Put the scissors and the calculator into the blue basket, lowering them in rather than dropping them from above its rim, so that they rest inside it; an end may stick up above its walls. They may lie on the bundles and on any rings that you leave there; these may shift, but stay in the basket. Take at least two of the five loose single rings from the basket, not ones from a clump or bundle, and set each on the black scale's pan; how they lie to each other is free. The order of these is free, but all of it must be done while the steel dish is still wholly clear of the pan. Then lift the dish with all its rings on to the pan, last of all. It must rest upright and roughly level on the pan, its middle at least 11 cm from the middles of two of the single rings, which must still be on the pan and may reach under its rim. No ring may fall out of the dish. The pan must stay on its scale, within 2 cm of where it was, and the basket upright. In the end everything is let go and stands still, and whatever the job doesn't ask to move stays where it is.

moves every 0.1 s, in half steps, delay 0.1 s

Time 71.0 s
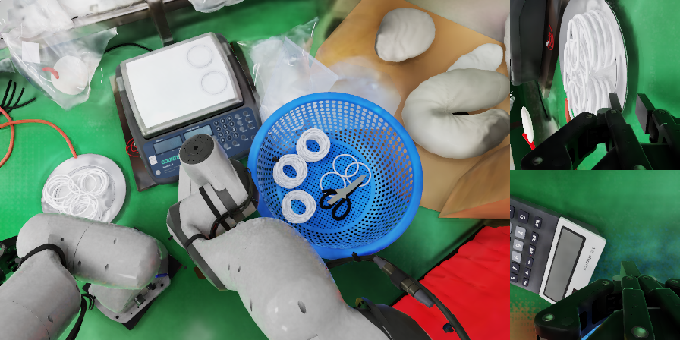C572 R487744302517598490497510599000e522610223 L357747284548550572472587459024e395619210

R501496494
R502498496
R501498497
hold
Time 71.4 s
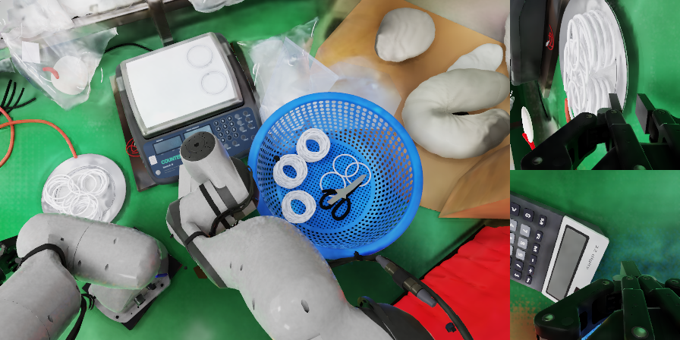C572 R487744301516598489496512599000e523610223 L357747284548550572472587459024e395619210

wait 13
R506520494
R506538491501502497500
R507546493
R506548501
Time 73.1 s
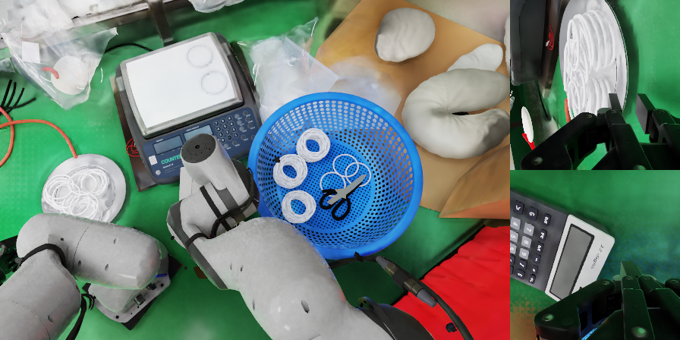C572 R488745299517598488496513599000e523610223 L357747284548550572472587459024e395619210

R503550508
R503550512
R501540513506502501500
R499530517506502501500
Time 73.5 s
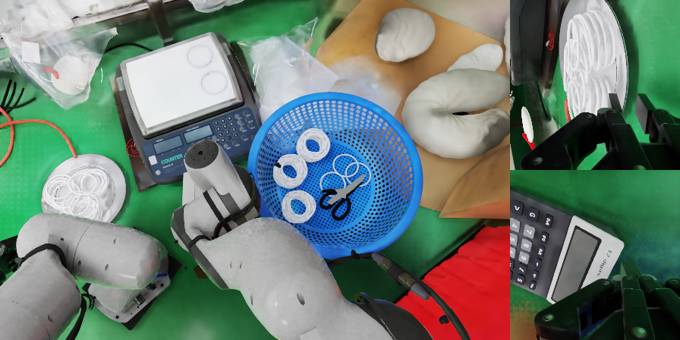C572 R488750297517598487496514599000e522611224 L357747284548550572472587459024e395619210

R499522517504502500500
R497518518504502500500
R497516518504502500500
R497516518504502500500
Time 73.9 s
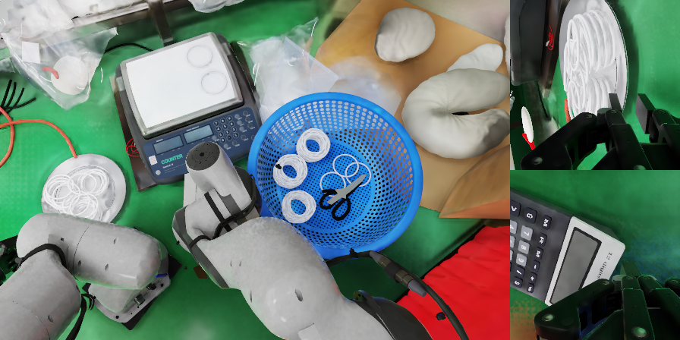C572 R489751297517598487496514599000e522612225 L357747284548550572472587459024e395619210

R493516504
R489514490
R487510475
R483506461503498501500
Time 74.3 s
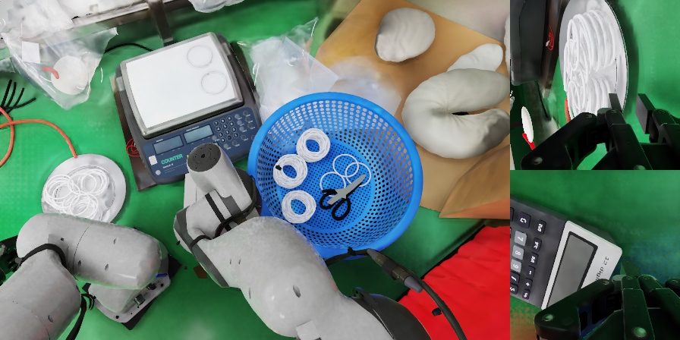C572 R488753298516598488497513599000e521612225 L357747284548550572472587459024e395619210

R479502452502494503500
R480498442500492507500
R482492433500490507500
R482486431498490508500
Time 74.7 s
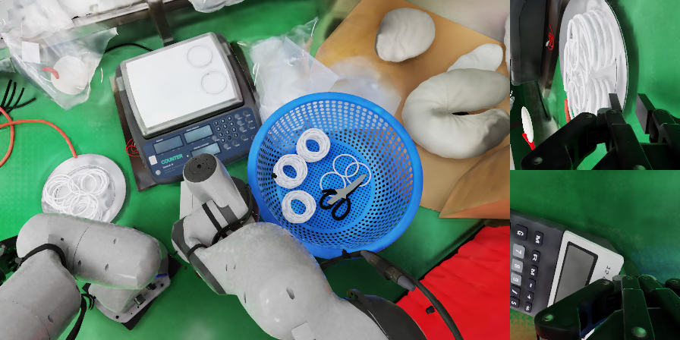C572 R485755293515598488495512599000e521612224 L357747284548550572472587459024e395619210

R483484428497488511500
R483484428497488511500
R489484445496490509500
R491484449496490509500
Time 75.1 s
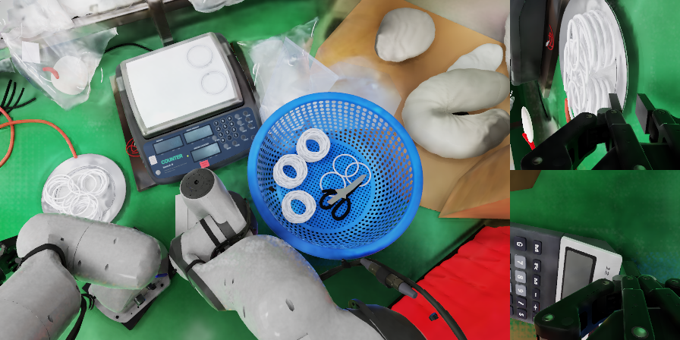C572 R482756286512599489491513599000e521610222 L357747284548550572472587459024e395619210

R492484453496490509500
R492486453496490509500
R496486460498492508500
R497486464498494508500
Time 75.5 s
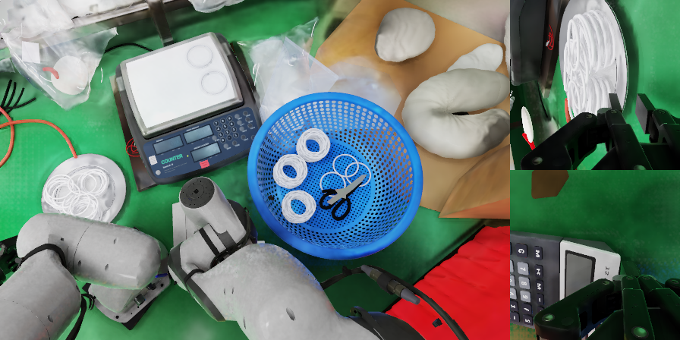C572 R480755281510599488488513598000e522608220 L357747284548550572472587459024e395619210

R498486466498494508500
R498488466497492507500
R498488466497492507500
R497488464497492507500
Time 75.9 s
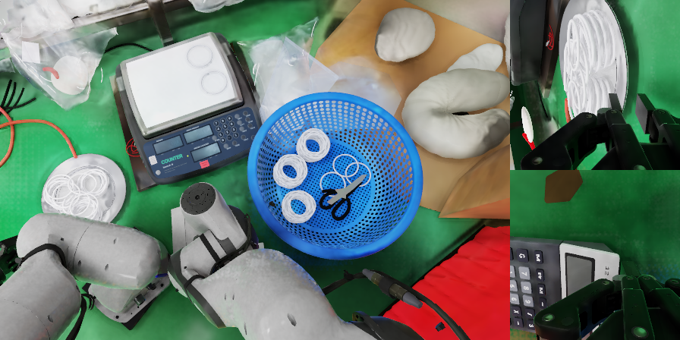C572 R479755278508599488486513598000e522607218 L357747284548550572472587459024e395619210

R497488469497494507500
R500486474497494507500
R502486480499494506500
R504486483499496506500
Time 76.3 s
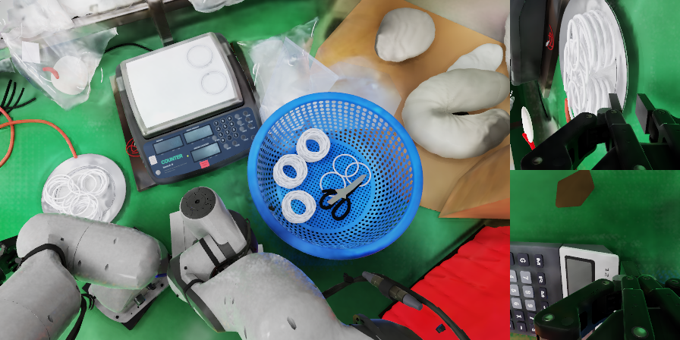C572 R478756276507599488485513598000e523606218 L357747284548550572472587459024e395619210

R502486485
R502488485
R503488486
R502490492
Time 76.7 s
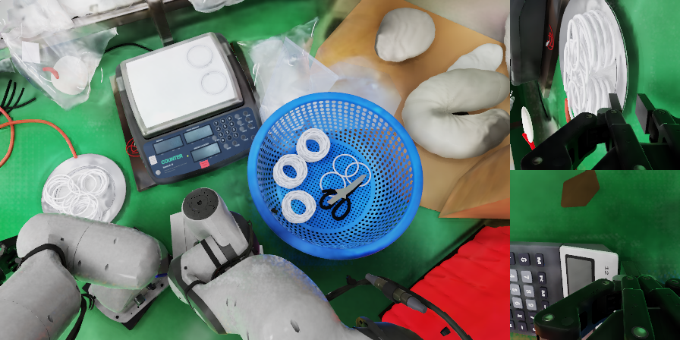C572 R479755275506599487483514598000e523606217 L357747284548550572472587459024e395619210

R501494494
hold
hold
R499504503
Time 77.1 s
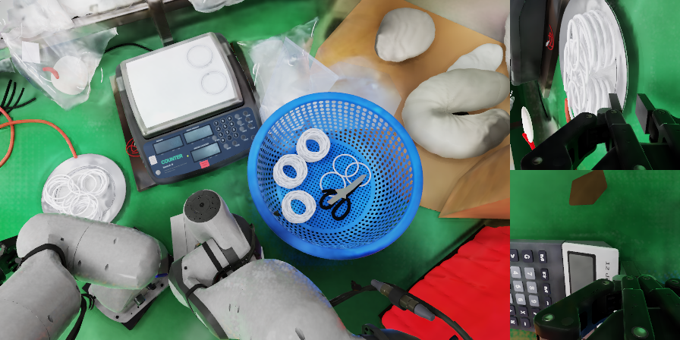C572 R479753274505599487482513598000e524604216 L357747284548550572472587459024e395619210

R499504503
R499504503
R499504503
R499504503
R499504503
R499504503
R497504502
R497504502
R497504502
R497504502
R497504502
R497502502
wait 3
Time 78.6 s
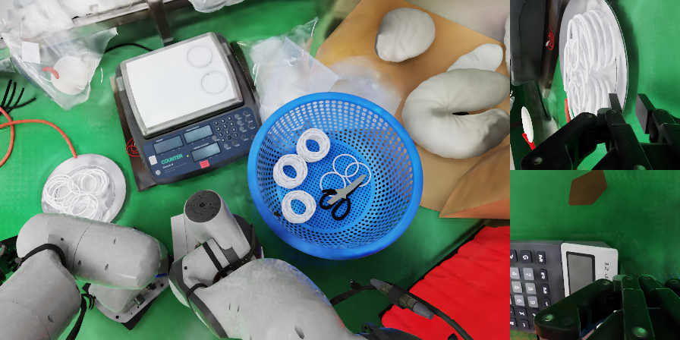C572 R479754274505599487483513598000e524605216 L357747284548550572472587459024e395619210

hold
hold
hold
hold
hold
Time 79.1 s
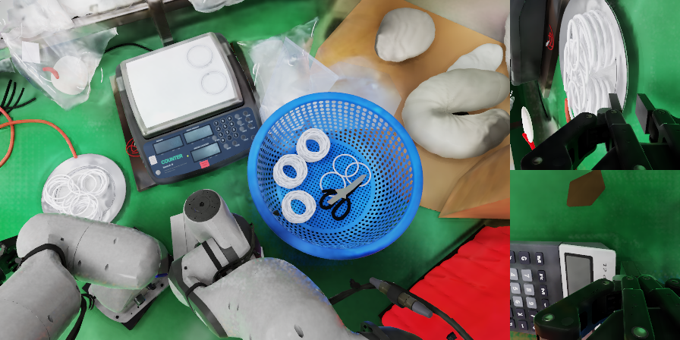C572 R479754274505599487483513598000e524605216 L357747284548550572472587459024e395619210

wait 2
R513494513493498497500
R524490527487498494500
R535478533473498491514
R541470536461496491500
R538462526448496488508
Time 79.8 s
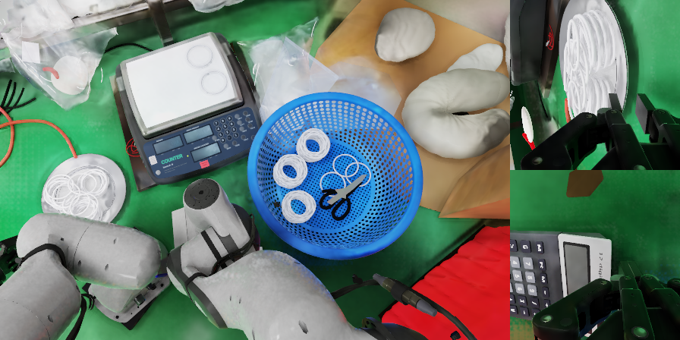C572 R481752276508598480482521596009e525606218 L357747284548550572472587459024e395619210

R531456516438494487500
R521470499432494486520
R511486488429494485523
R504504491449496490519
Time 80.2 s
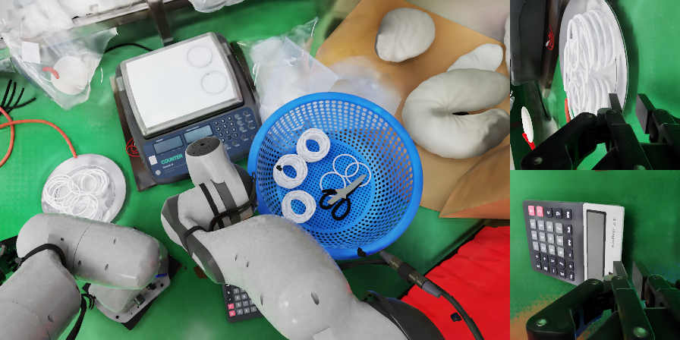C572 R487744276516587453483549585021e525612225 L357747284548550572472587459024e395619210

R498512501468498494509
R499510506483500499500
R501500506490500499500
R503492505
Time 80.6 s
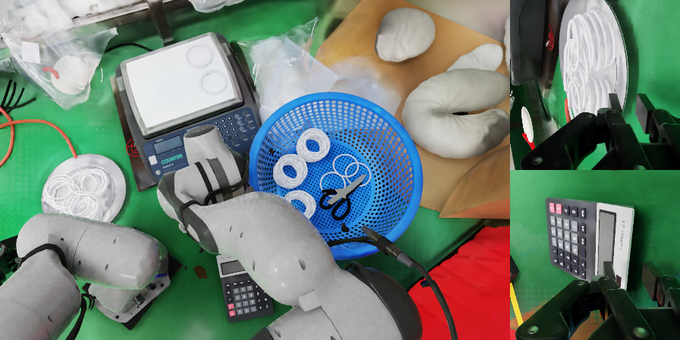C572 R487746275520577440484563576035e522620234 L357747284548550572472587459024e395619210

R505490504
R504492502
R503498501
hold
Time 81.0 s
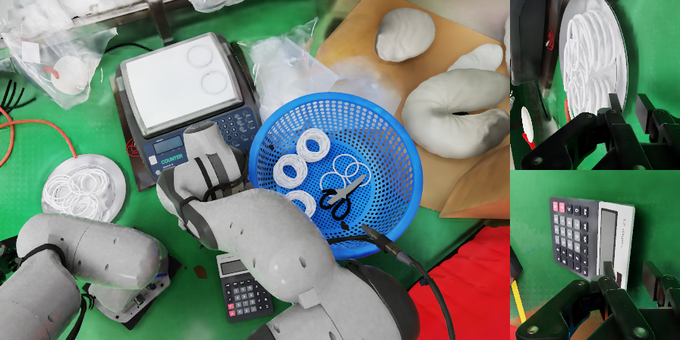C572 R487745275520576438484565575035e522621234 L357747284548550572472587459024e395619210

R501504497
hold
hold
hold
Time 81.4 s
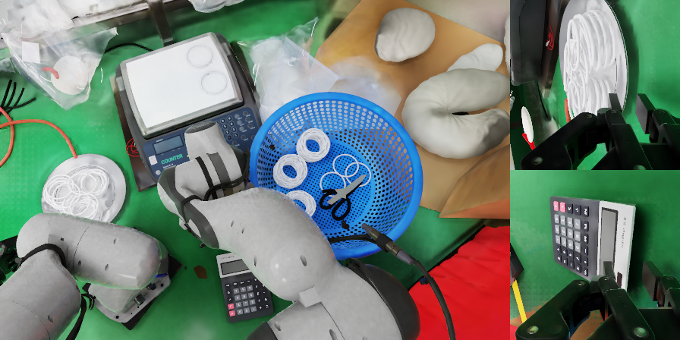C572 R487745275520576438484565574035e522622235 L357747284548550572472587459024e395619210

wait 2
R503508493
R505518485
R508528479503502501500
R510536470
R510542468
R510542468503504501500
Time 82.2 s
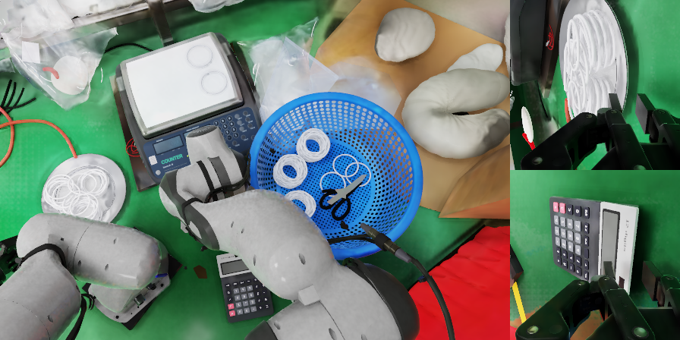C572 R488748273520575437484566573035e522622235 L357747284548550572472587459024e395619210

R510534468
R510526468
R509518466506502501500
R508510464506502501500
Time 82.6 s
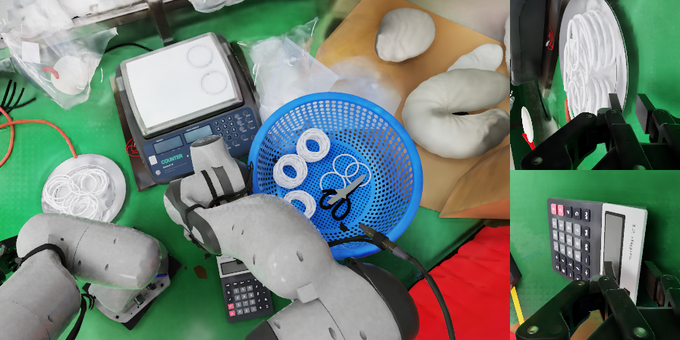C572 R489752269519574436485567573035e522622235 L357747284548550572472587459024e395619210

R508504471507502500500
R507498481507502500500
R508494486507502500500
R507494489507502500500
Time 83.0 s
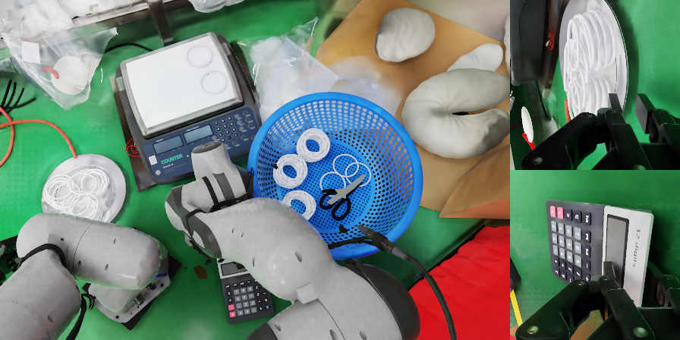C572 R489754266519574436484567573035e522621234 L357747284548550572472587459024e395619210

R505494490507502500478
R505494490507502500478
R507494489504502500469
R507494489502502499480
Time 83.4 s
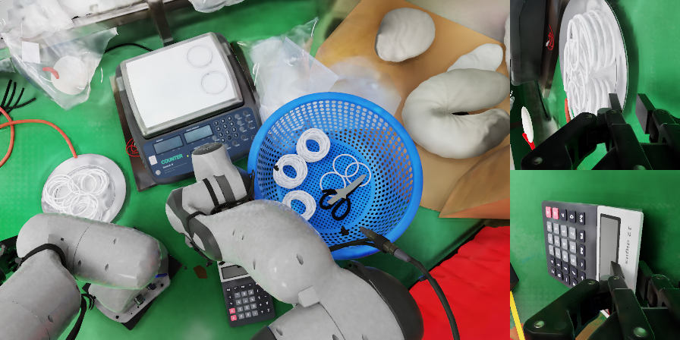C572 R489754266519576437484565574019e523620233 L357747284548550572472587459024e395619210

R505496492502502499483
R501498497502502499483
R498488501500502500483
R498476501
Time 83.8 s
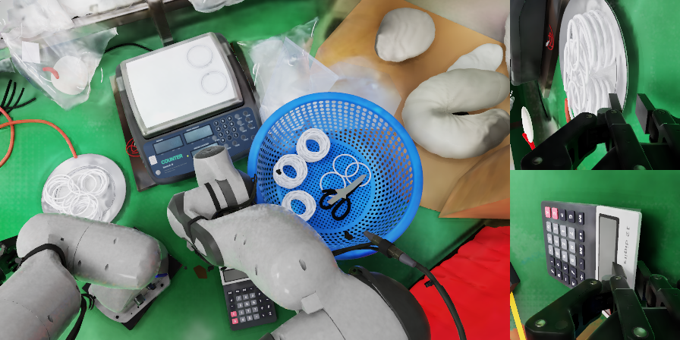C572 R490753264518576438485564575018e523618232 L357747284548550572472587459024e395619210

R498458504
R500442500
R501420497
R502406496
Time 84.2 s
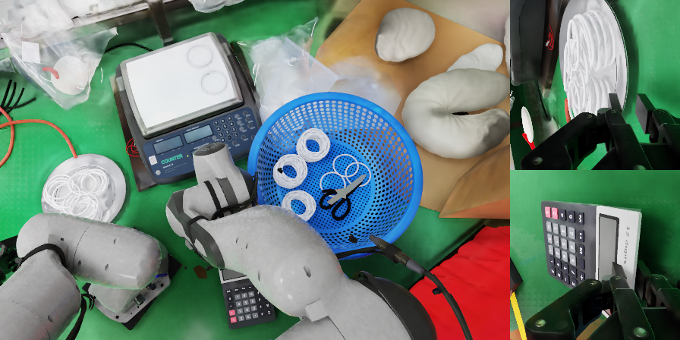C572 R490748265517578439485563576018e524615230 L357747284548550572472587459024e395619210

R503396493
R503394493
R503422493
R503452493
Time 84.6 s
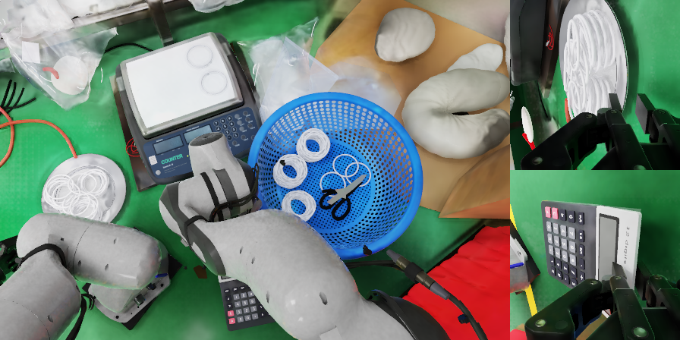C572 R489735265517578439484563576018e526610224 L357747284548550572472587459024e395619210

R503480493495498496490
R503494493493498497490
R503498493493500497490
R502498499495500496490
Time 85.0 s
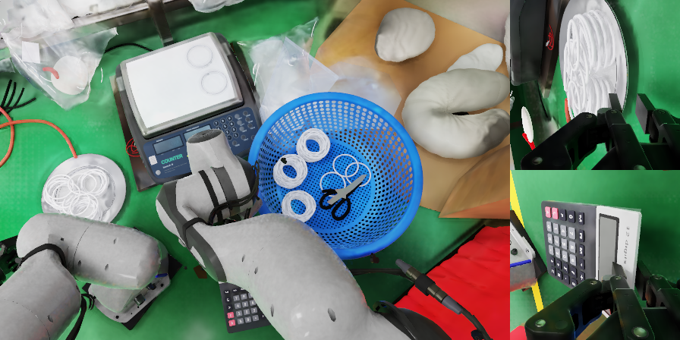C572 R490731265517578439484563576018e527608222 L357747284548550572472587459024e395619210

hold
R497502507
R496502509
R496502509
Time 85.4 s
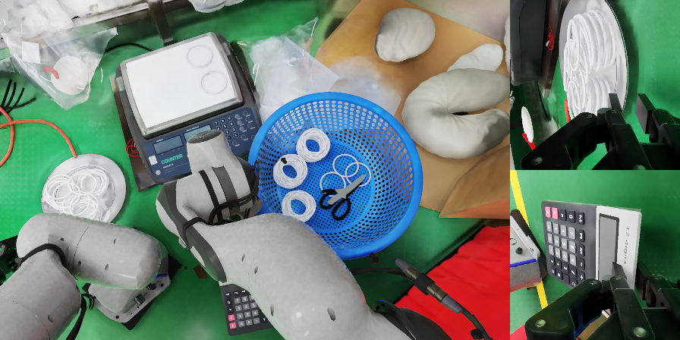C572 R490730264518576438485564575018e527608222 L357747284548550572472587459024e395619210

R498502508
R499500506
hold
hold
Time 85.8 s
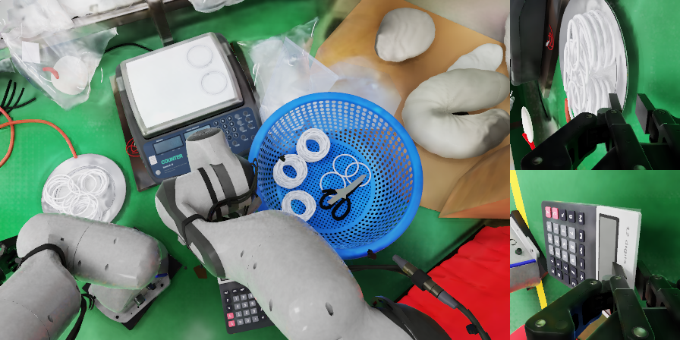C572 R490731265518576438486565575018e527609223 L357747284548550572472587459024e395619210

hold
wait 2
R511448507
R518396514
R539358539
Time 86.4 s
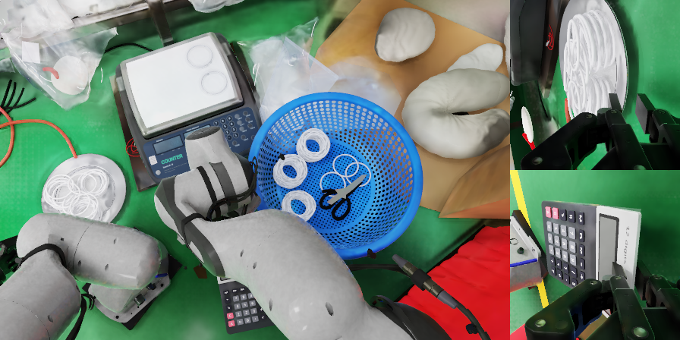C572 R490728265519575437486566574018e527608223 L357747284548550572472587459024e395619210

R556340559507500503490
R585374586509500504490
R605416607511498507490
R618458620510498508490
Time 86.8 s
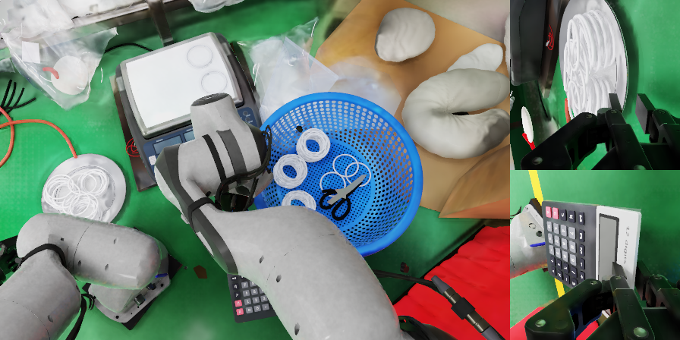C572 R498708274519577439488563576018e531605219 L357747284548550572472587459024e395619210

R622482627507498507490
R620494630507496507490
R614498636506496506490
R611496638508496505490 L506510506
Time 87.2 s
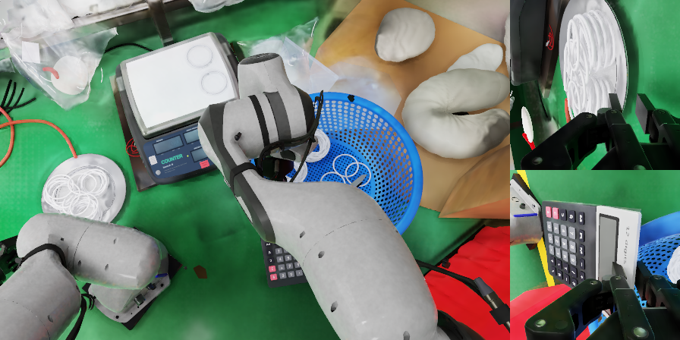C572 R517703292516581443488558580018e536607223 L357747284548550572472587459024e395619210

R610494641508494505490 L510518512
R611492643509494506490 L516528518
R613492646509494506490 L518536524
R613498646509494506490 L512530523
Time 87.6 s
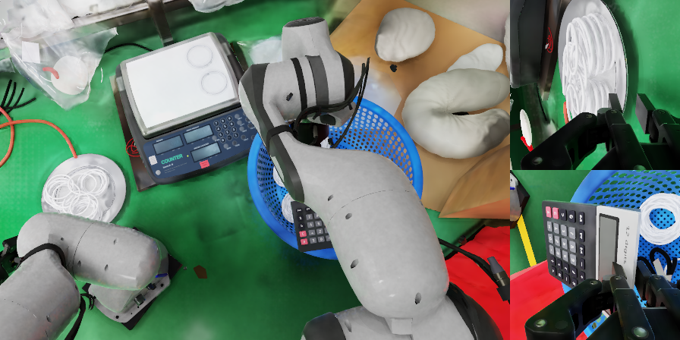C572 R534701310514584447488554583018e539615233 L359749284549550571473587458024e394619210

R612506649509494506490 L504522518
R587550620508494505490 L505514523
R563592593507494503490 L509510530
R533624557504492502490 L516510537
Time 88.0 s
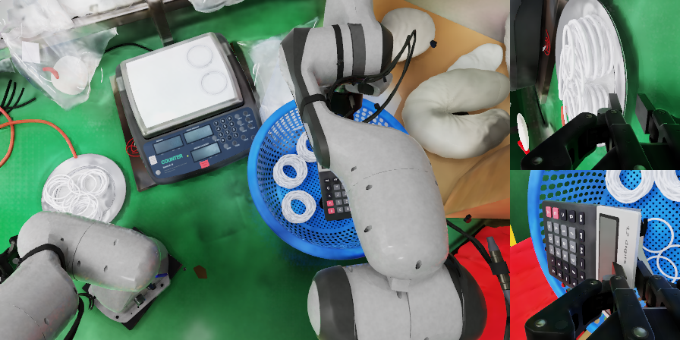C572 R551703327512586450488551585018e544629244 L361751286550550571473587458024e392621210

R513642532503490501490 L519508542
R504640521506490501490 L517504546
R503634512506490501490 L516502549
R503604508506492501490 L508500540
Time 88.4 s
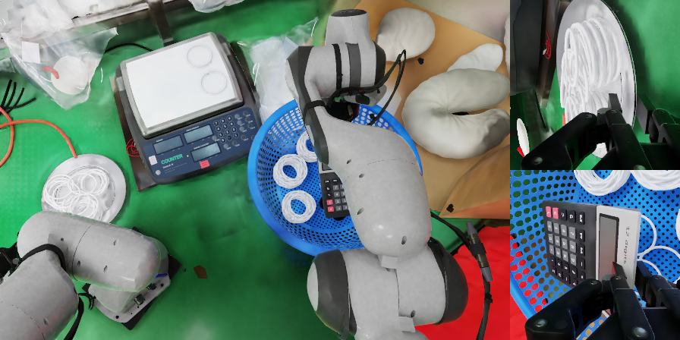C572 R553724331511586449488552585018e546640250 L365752290550550571472587459024e392621210

R503578505504492500490 L502500529
R503560508506492499490 L498498523
R504552510507494500490 L497498521
R502536511507494500490 L496498519503494501491
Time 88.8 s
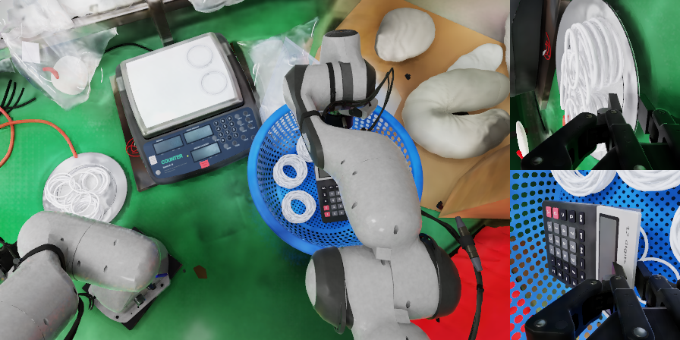C572 R553736330512585449487552584018e546644251 L366752292550550571472586458024e392621210

R501524509507494500490 L496496519503494501491
R501512509506494499490 L496496517503496501484
R501506509506494499490 L497496514503496501492
R501504509504494500514 L498496508503496501487
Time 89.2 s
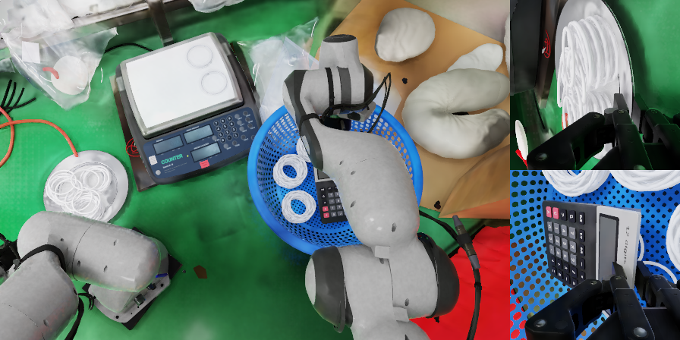C572 R553739331512586450487552585018e546645252 L366752294549551571472586458009e392621210

R501504509504494500514 L497496502503496501494
R501504506504496500514 L499496498502498499494
R501504502503496501505 L499498498502498499495
R498486508 L497488492517500489500
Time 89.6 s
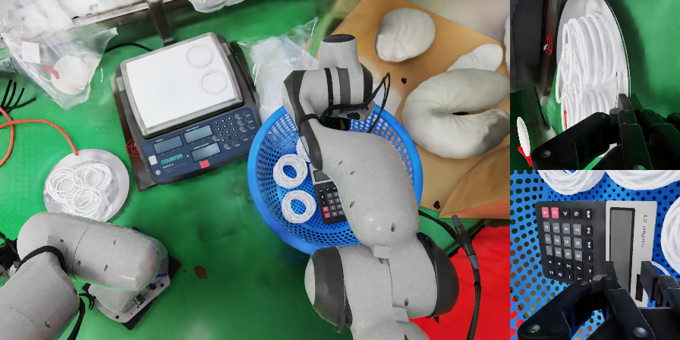C572 R553740332512586451486550585032e545645252 L366752295548550572472587458004e393622208

R498466515 L495476489534500479500
R497432518 L490470473536500478496
R497404518 L482472457532500483496
R497378511 L481454455522500491496
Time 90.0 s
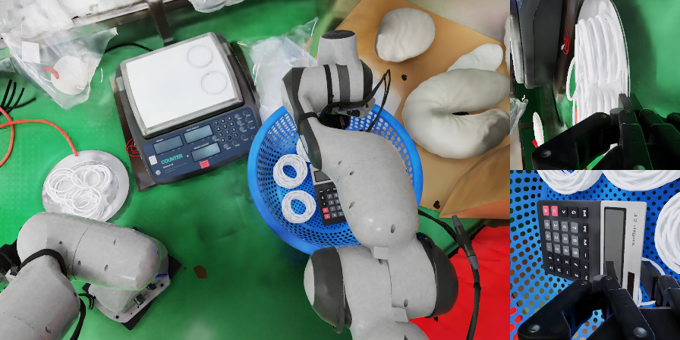C572 R553736334513587453485549586032e545644252 L365749293551539577480592467003e393626205

R500362507 L486434459516504495496
R499354503 L495408470510506496497
R500354500 L500390481506506499497
R500356500 L507378484501506497497
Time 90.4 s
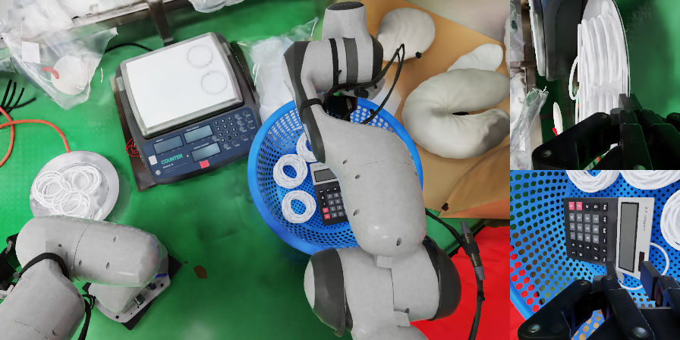C572 R553716335513587453485549586032e545642251 L362741289550531581482595474003e398627203

R502360499502498499500 L515376486498506497497
R501408502 L520412487495506496497
R499456503e497562521 L523450488495506496497
R500494500e498562520 L522478491497506495497
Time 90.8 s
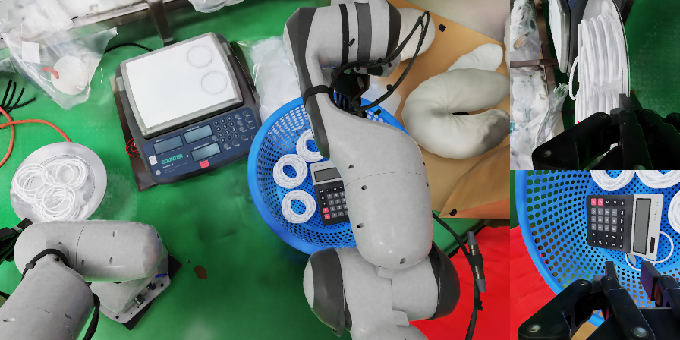C572 R553696335514588455485547587032e545643251 L361726289550531581481595475003e405618207

R500510500e498562520 L518488496499504494497
R504514500497508507500 L515488498501504494497
R511512498498512508500 L512486497502504496497
R511510495498512508500 L510490496
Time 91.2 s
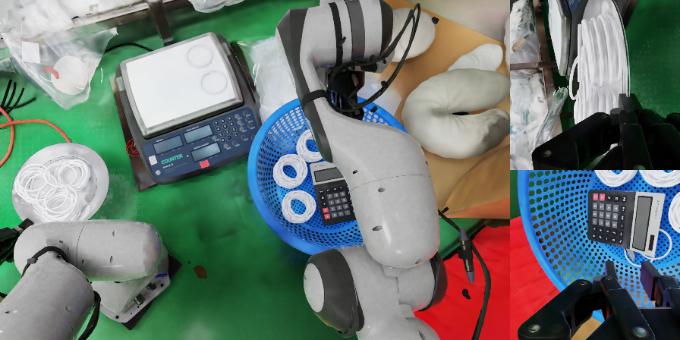C572 R552695336518588455482548586032e544646252 L362725288551532580482595474003e406615209

R506506494499510506500 L506494494
R503504493498508504500 L502496496
R500504493498508504500
R502502496499508503500
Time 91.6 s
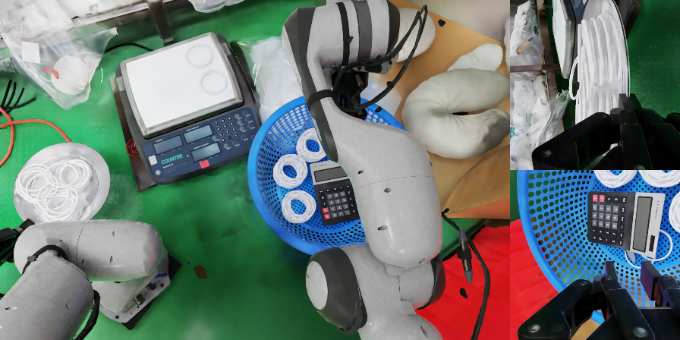C572 R552696335515587454483548586032e545648253 L364724288553531579483595474003e406614210

R504498502501506502500
R505492504
R503488505
R499490503
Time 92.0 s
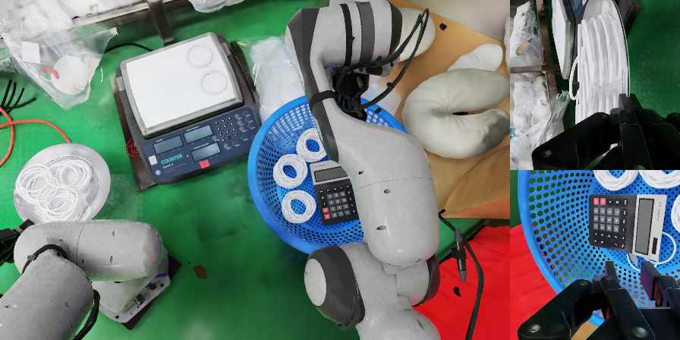C572 R553697335513587453485549586032e545651254 L364724288553531579482595474003e406614211

R498494501
hold
hold
hold
